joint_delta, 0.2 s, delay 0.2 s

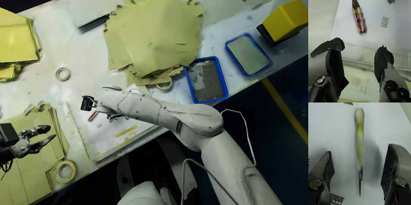R joints -31 -79 14 -63 -40 -7 59, 461 21 47, 17 29 -94, 87 -50 1, 55. L joints 62 -27 -52 -89 49 -53 -6, 411 248 194, 25 -77 -58, -95 -31 0, 31. Camera 275 -160 713, 17 -7 -98, -38 -93 0

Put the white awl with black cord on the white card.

R509594542343534495510501 L500500500500500500500501
